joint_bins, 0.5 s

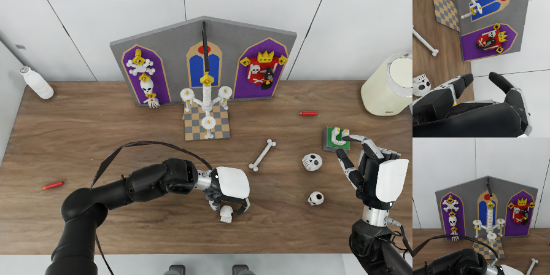R joints 7 -55 19 -30 -17 21 -45, 396 -321 248, 83 41 -37, 45 -11 89, 24, tips -9 133 178, -5 177 172, -12 129 110, -34 125 105, -51 127 109. L joints -49 21 -61 -7 19 -8 -46, 281 -62 40, -49 11 -87, -11 -99 -7, 49, tips 56 121 171, 51 191 164, 41 131 105, 62 128 97, 78 128 96. Camera 149 0 849, 41 0 -91, -1 -100 0

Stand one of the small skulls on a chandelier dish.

128 128 128 128 128 128 128 75 128 128 128 128 128 128 128 128 128 128 128 128 128 128 128 129 130 118 130 131 128 139 142 128 128 128 128 128 128 128 128 128 128 128 128 128 128 128
